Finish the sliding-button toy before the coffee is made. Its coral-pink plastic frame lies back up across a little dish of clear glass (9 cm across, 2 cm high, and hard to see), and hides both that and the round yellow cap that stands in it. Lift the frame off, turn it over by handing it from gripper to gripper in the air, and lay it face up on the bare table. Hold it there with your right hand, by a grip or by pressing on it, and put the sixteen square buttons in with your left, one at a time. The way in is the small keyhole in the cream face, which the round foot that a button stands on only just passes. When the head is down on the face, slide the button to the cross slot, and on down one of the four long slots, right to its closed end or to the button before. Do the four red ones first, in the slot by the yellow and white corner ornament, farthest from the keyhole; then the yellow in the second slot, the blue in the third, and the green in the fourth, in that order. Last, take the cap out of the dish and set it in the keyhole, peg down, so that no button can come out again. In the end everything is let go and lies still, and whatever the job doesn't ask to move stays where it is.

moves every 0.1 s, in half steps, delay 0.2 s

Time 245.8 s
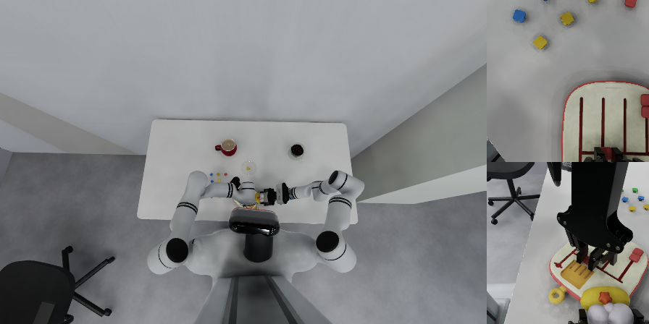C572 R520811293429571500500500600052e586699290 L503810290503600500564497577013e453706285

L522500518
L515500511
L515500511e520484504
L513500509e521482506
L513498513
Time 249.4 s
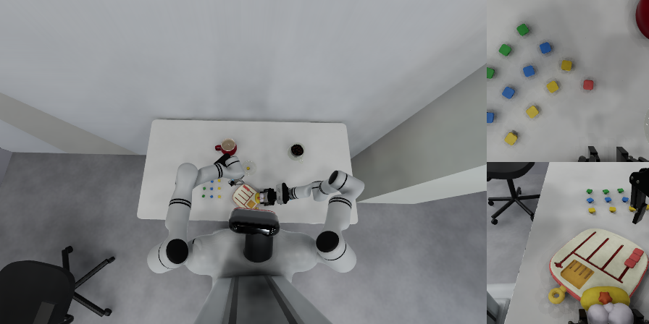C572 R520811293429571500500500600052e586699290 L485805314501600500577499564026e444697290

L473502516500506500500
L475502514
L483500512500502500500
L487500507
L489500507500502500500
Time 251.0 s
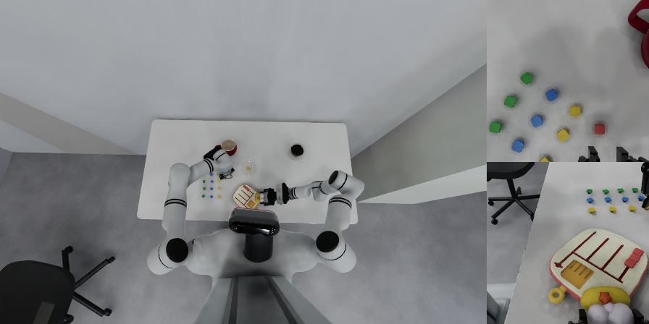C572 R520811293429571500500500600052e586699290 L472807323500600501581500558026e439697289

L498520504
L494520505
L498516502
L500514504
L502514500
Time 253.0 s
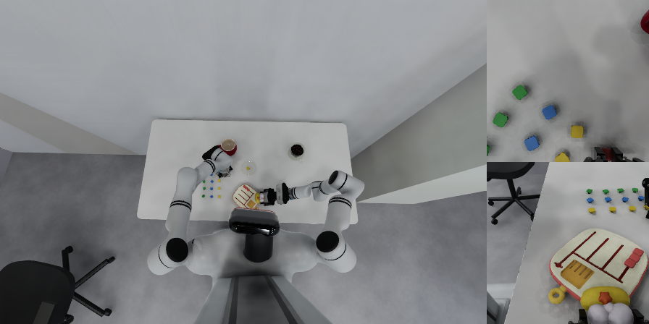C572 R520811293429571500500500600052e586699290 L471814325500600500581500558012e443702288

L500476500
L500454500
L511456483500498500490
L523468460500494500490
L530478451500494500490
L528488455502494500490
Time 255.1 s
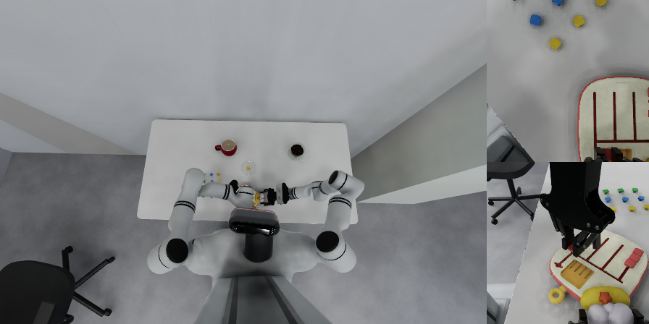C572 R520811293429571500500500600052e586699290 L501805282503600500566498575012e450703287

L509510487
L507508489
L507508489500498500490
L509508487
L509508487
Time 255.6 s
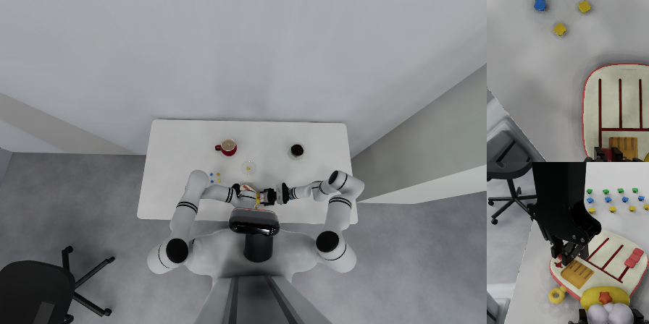C572 R520811293429571500500500600052e586699290 L503807279503600500565498576012e453705285

L505506492
L502502498
hold
hold
hold
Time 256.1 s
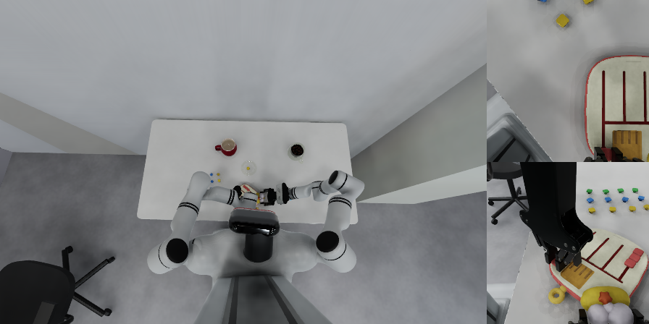C572 R520811293429571500500500600052e586699290 L504808277503600500565498576012e454706285

L498502500
L498504500
L498504502
L498504502
L500504500
hold
L502504498
L500506498
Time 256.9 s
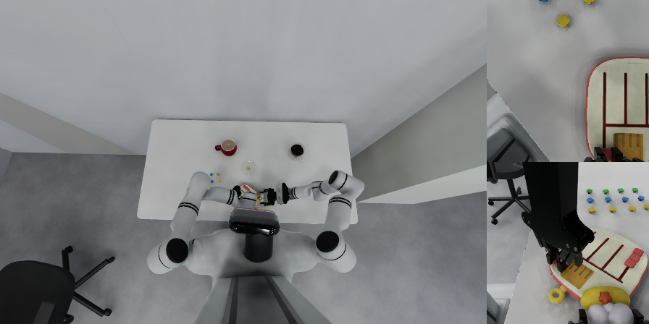C572 R520811293429571500500500600052e586699290 L503809277503600500565498576012e454707284

L500508498
L500508498
L502506498
L502504498
hold
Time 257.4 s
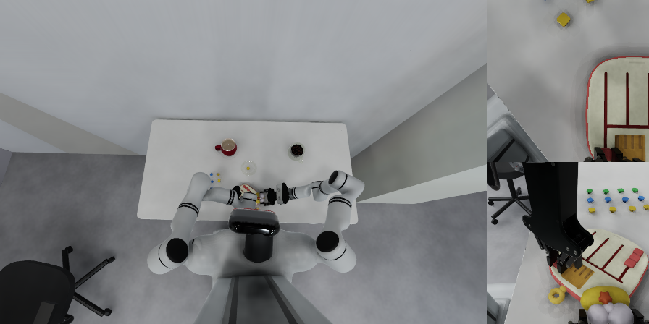C572 R520811293429571500500500600052e586699290 L503810277503600500565498576012e454707284

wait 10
L496500502
L491498507
L483498514
L479500518
L485500511
L489500509
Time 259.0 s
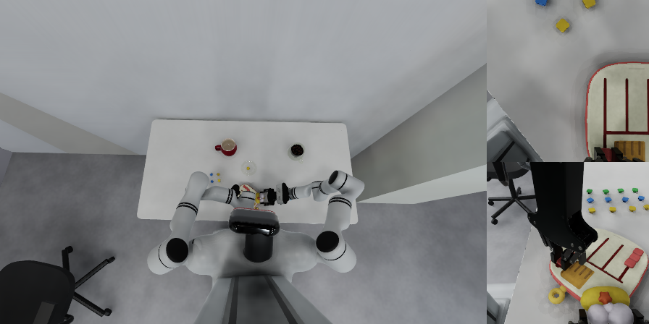C572 R520811293429571500500500600052e586699290 L501810279503600500565498576012e452707284

L489500509e480508498
L487500509e480508496
L487500509
L485500511
L491500509
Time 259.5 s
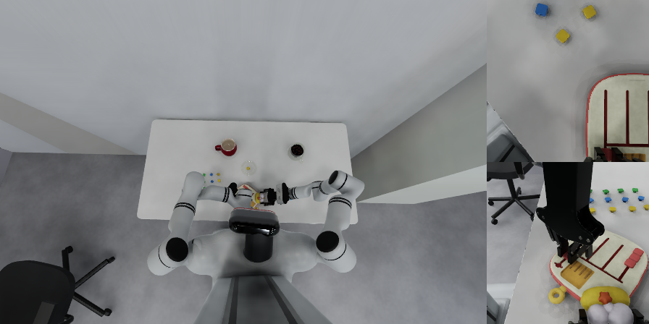C572 R520811293429571500500500600052e586699290 L498810281503600500565498576012e449707284

L496500502
hold
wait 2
L504498504
L509498509
L518498519
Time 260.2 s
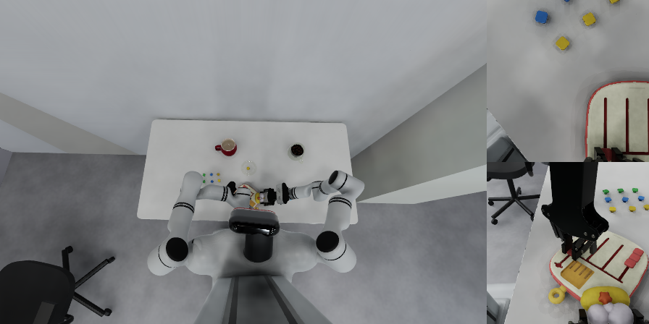C572 R520811293429571500500500600052e586699290 L497810282503600500565498576012e448707285

L524500520
L526500524
L526498522
L526498522
L524498522
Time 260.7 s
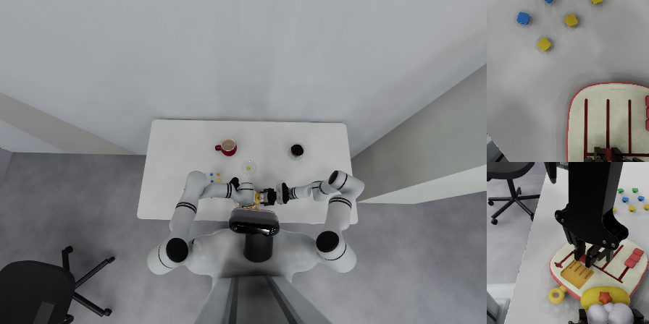C572 R520811293429571500500500600052e586699290 L502810289503600500565498576012e452706285

L524500522
L522500518
L517498511
L515498509e516484505
L513500509e517482507
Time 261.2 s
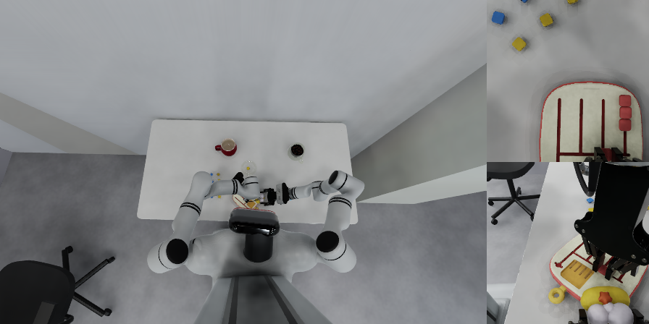C572 R520811293429571500500500600052e586699290 L507810294503600500565498576012e458705284

L515498511
L513498511
L513500507
L513500507
L510500503
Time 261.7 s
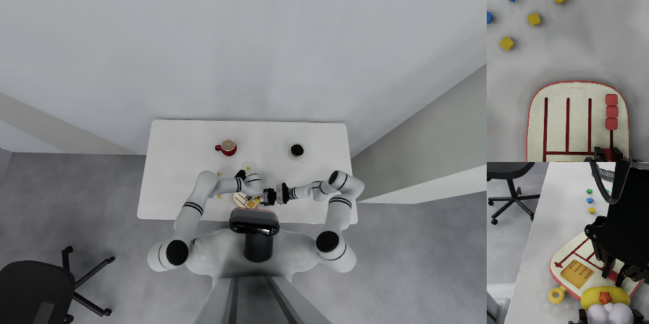C572 R520811293429571500500500600052e586699290 L509810297503600500565498576012e461703285

L506500499
hold
L504500498
L504500498
Le498492504
Le498492504
hold
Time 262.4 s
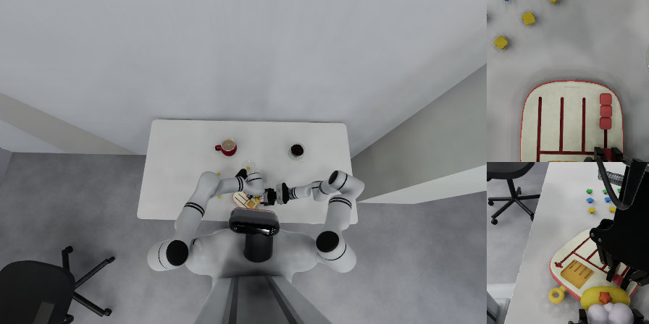C572 R520811293429571500500500600052e586699290 L510810297503600500565498576012e463703284

L496500502
L491500507
L479500518
L470500527
L474500522
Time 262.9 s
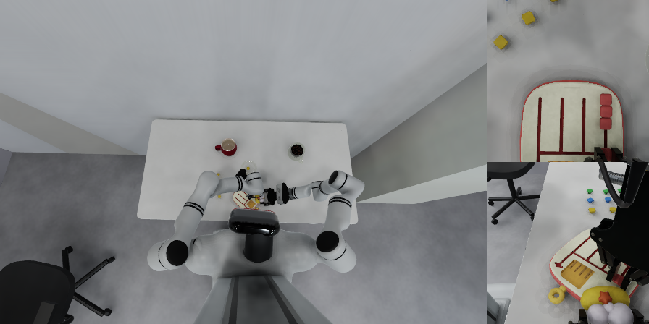C572 R520811292429571500500500600052e586699290 L509810298504600499565498576012e462703285

L481502514
L489502507
L492500505
L494500505502502500514
L494500503502502500509
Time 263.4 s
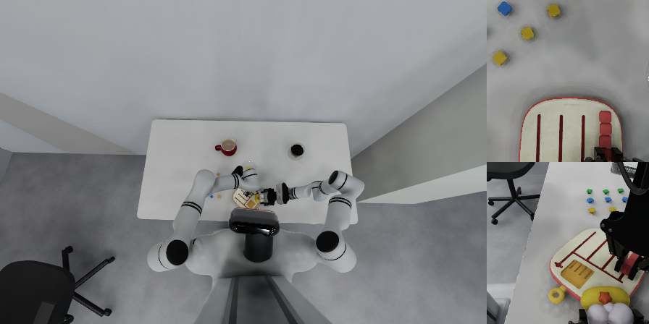C572 R520811292429571500500500600052e586699290 L506810301504600500565498576012e459702286

L492500505500500502506
L492500505
L488476499500504502500
L485454493500508500500
L457466494502518502506
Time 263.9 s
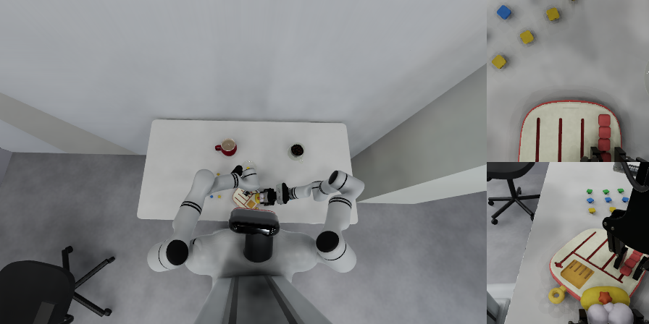C572 R520811292429571500500500600052e586699290 L505808300504600499566498575021e457701287

L435488490502528502506e439476517
L445498491500522502505e453488510
L449498492502522500500
L440502483502530500500
L447502489500520502500
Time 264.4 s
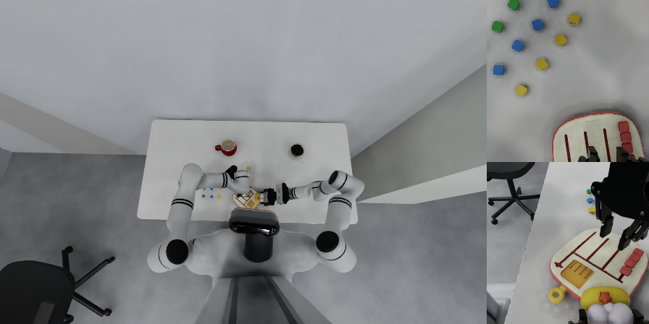C572 R520811292429571500500500600052e586699290 L494804297503600500580498560027e445697290

L449500492500520502500
L440502483502530502500e436512485
L449502486502520502500e442520483
L451504486500518502500
L451502486500524500500
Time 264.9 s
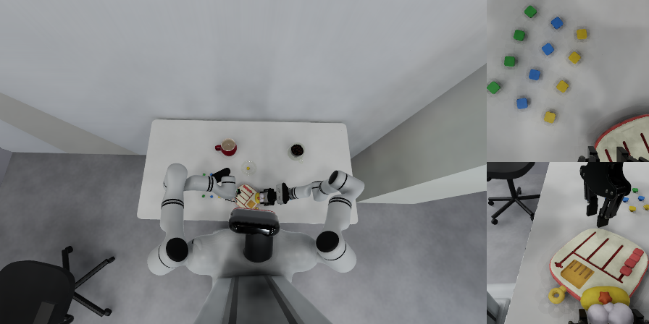C572 R520811292429571500500500600052e586699290 L480805292501600500591499540027e433697288

L449502488500520502500
L467500495500510502500e464516479
L476500496500510500500e466524475
L473504488500510500500
L473502490500510502500
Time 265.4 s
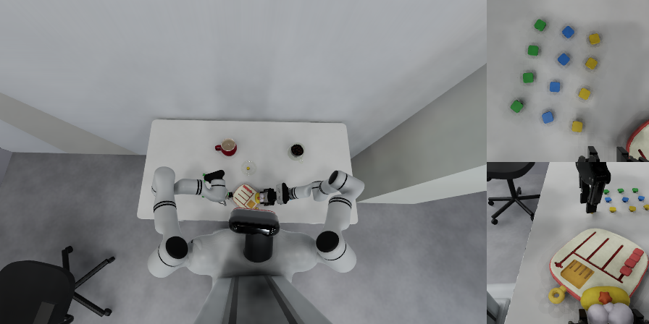C572 R520811292429571500500500600052e586699290 L471805289501600500597499524027e423698285

L480500496500508502500
L484500497500506500500e478514482
L484500497500508500500e476518478
L481502494
L484500495500506500500
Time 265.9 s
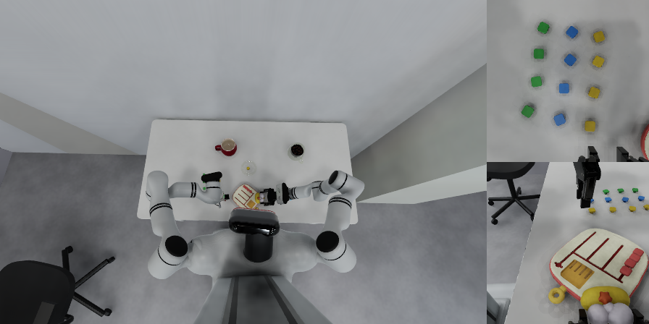C572 R520811292429571500500500600052e586699290 L466806288500600500599500517027e418700282

L486500499500506500500
L492500501e493508491
Le495510492
hold
hold
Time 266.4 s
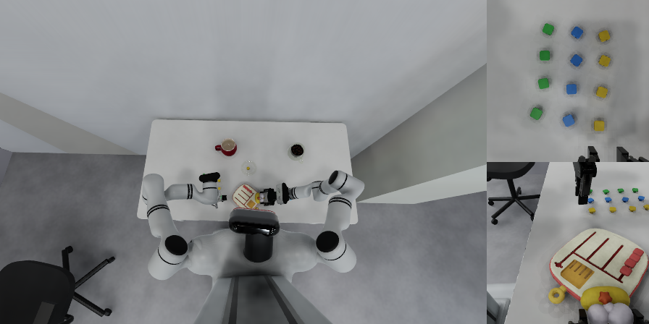C572 R520811292429571500500500600052e586699290 L464806287500600500599500514027e416701280

hold
hold
L531500505500488500481
L559498511500474500481
L549498506500484498489
L547500504500484498500
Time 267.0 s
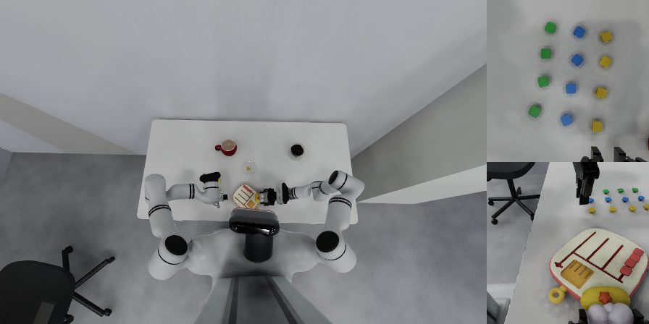C572 R520811292429571500500500600052e586699290 L470805289500600500597500524008e419703280

L557500513500472500500
L557498509500480498500
L555498505498480498500
L561498513498472500500
L555498509500480498500
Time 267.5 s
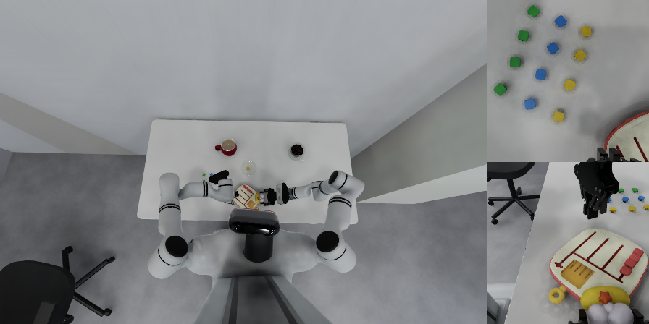C572 R520811292429571500500500600052e586699290 L482805291501600500590499543006e431707282

L555500505500482498500
L561500511500472500500
L555498507500480498500
L553498505498482498500e551486510
L553498511498476500500e557480509
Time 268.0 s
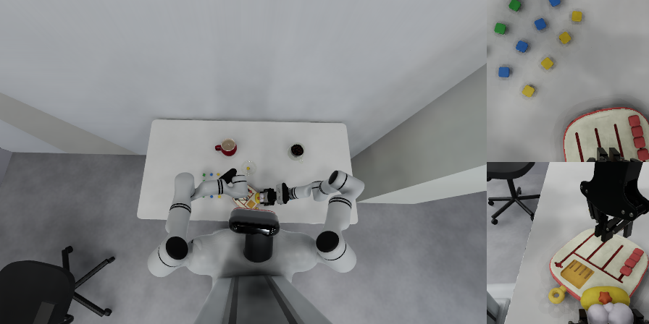C572 R520811292429571500500500600052e586699290 L497805294503600500580498560006e445709283

L557496511500480498500
L545504504500484498500
L534508503500488498500
L528508504500490500500e534486501
L522506504500490500500e530482503
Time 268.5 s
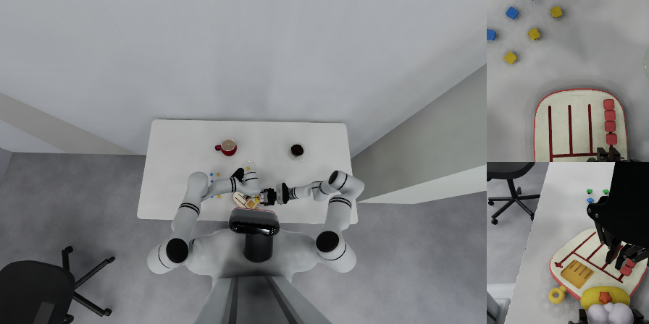C572 R520811292429571500500500600052e586699290 L508805296503600500568498573006e456707284

L514502505
L506508501
L502512500
L500514498
L500516500e506492503
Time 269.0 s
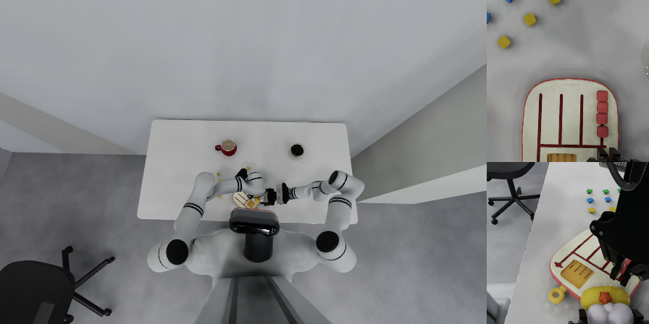C572 R520811292429571500500500600052e586699290 L511808297504600500564498576006e461705283

L500516500e508490503
L502506504
L504502502
hold
hold
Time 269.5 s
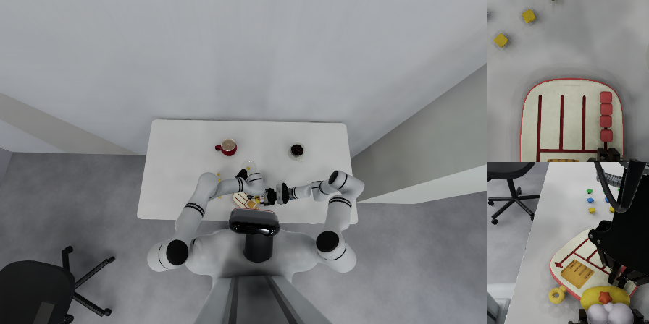C572 R520811292429571500500500600052e586699290 L510810297503600500565498576006e462705283

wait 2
L498500504
L493500509
L487500511
L481498514
L485498511
L491500507e499488506
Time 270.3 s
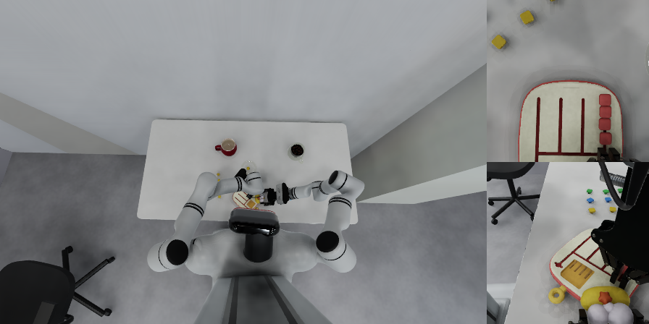C572 R520811292429571500500500600052e586699290 L509810298504600500565498576006e462705284

L494500505e501490506
L497496508
L496486504
L498474502
L476468496502512502522
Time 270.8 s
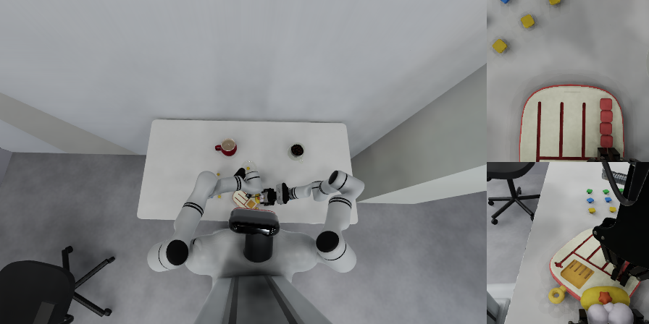C572 R520811292429571500500500600052e586699290 L509809298504600499564498576006e459703285

L451468492502522502522
L427484492502526504513
L421496493502528502500e433480516
L445502495500518502500e455488508
L448500497500518502500
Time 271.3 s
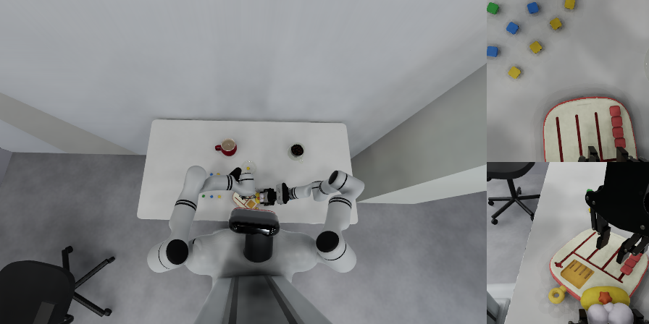C572 R520811292429571500500500600052e586699290 L498804295503600500579498562026e450699289

L436502485500528502500
L445502493500518502500
L447502495502518502500
L437502487502528502500e436508485
L445502491500520502500e444518483
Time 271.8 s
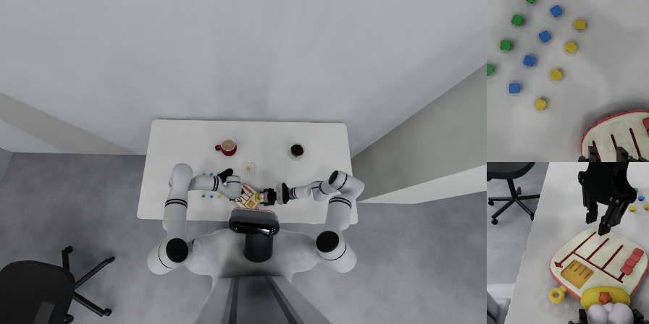C572 R520811292429571500500500600052e586699290 L486805292503600500589498545026e437697289

L449502492500514502500
L449502488500520502500
L447504491500518504500
L466502497500510502500e466514481
L472500496500510500500e466520477
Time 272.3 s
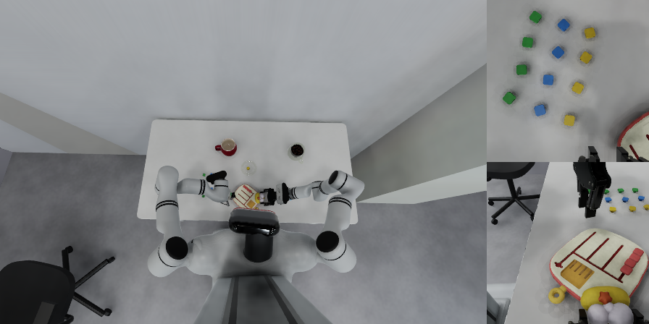C572 R520811292429571500500500600052e586699290 L473805289501600500596499527026e426698286

L469502491500508502500
L471502492500508502500
L478502496500508502500
L478500498500506502500e478514482
L482500496500506502500e478518480
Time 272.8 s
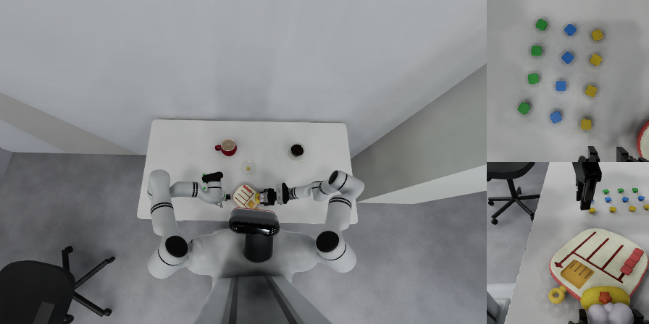C572 R520811292429571500500500600052e586699290 L468806288501600500598499519026e420700283

L479504492498504502500
L483502493500506500500
L486500497
L490500497
L494500499e495508492
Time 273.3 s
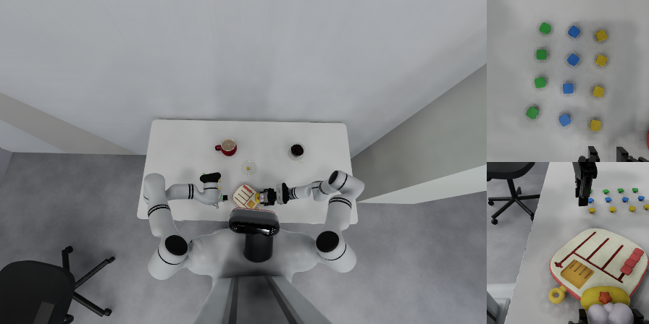C572 R520811292429571500500500600052e586699290 L465806287501600500599499514026e416701280

L494500499e497508494
L496500496
hold
hold
hold
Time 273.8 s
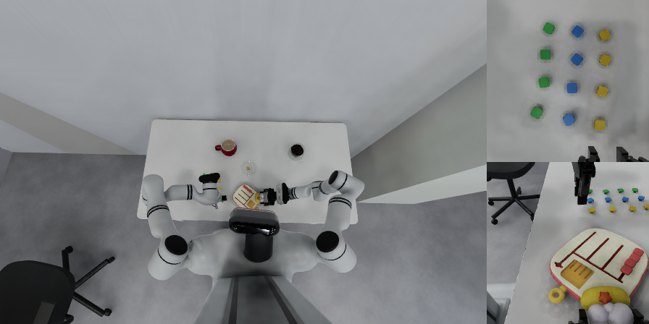C572 R520811292429571500500500600052e586699290 L464806287501600500599499514026e415702279

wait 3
L499510514
L496518524
L500514518
L503514512500502500500
L503518512
L501518510e505520490
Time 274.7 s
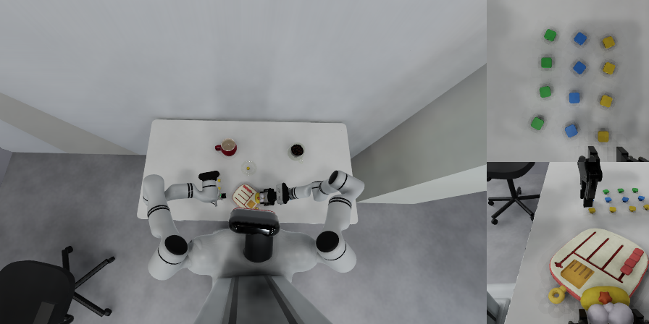C572 R520811292429571500500500600052e586699290 L463809291500600500599500513026e416703279

L503514506e503522488
L500514504
L500514502
L502514502
L502516498
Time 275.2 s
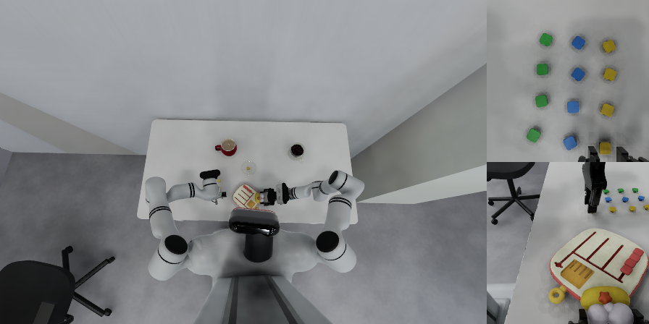C572 R520811292429571500500500600052e586699290 L463812293500600501599500513026e417706277

L502512498
L502506498
hold
hold
hold
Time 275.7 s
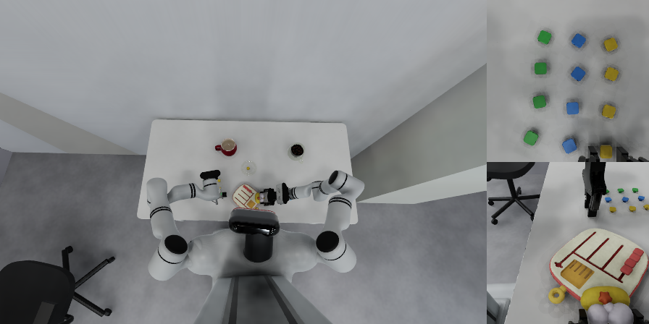C572 R520811292429571500500500600052e586699290 L463814293500600500599500513026e417707277

L500500500498500500481
L500500500498500500481
L502500502500500500489
hold
hold
hold
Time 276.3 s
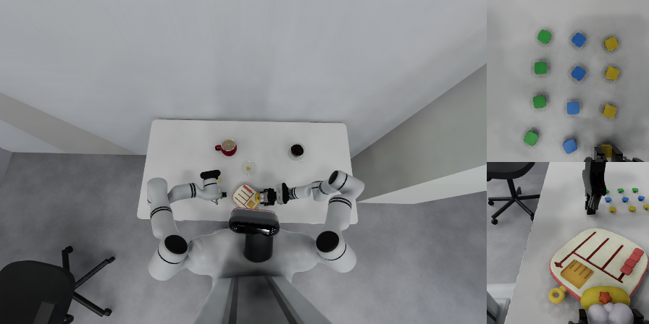C572 R520811292429571500500500600052e586699290 L463814293500600500599500513012e418707277

L502476500
L502452498500498500490
L523454492500484500490
L545468482500472500490
L543482482500484498490
L546494480500484498490
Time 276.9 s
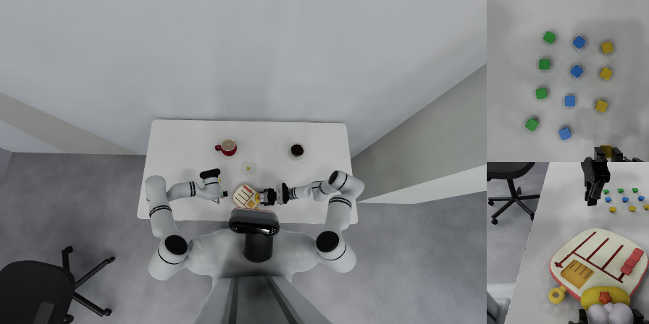C572 R520811292429571500500500600052e586699290 L468806291500600500597500526012e419705279

L556500479500472500490
L550500480500484498490
L546500480500482498490
L554500477500470500490
L548500480498484498490
